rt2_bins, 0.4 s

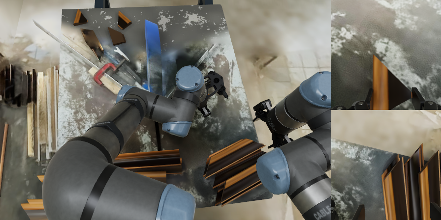R 365 -300 193, 0 0 -100, -96 -30 0, 87. L 537 -159 25, 12 -28 -95, -92 -39 0, 55. Camera 171 52 939, 36 -8 -93, -8 -100 5

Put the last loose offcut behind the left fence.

0 128 128 128 128 128 128 1 126 132 141 128 128 128 213
